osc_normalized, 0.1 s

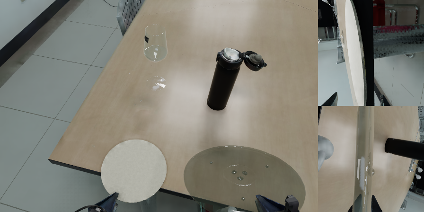R 230 -239 115, 82 29 -49, 46 16 87, 8. L 200 81 12, 93 -18 -31, -29 10 -95, 44. Camera 67 -56 593, 61 11 -78, 17 -98 0

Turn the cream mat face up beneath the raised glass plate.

[0.000, 0.000, 0.000, 0.000, 0.000, 0.000, 1.00, 0.065, -0.015, -0.014, -0.007, -0.005, 0.000, 0.01]
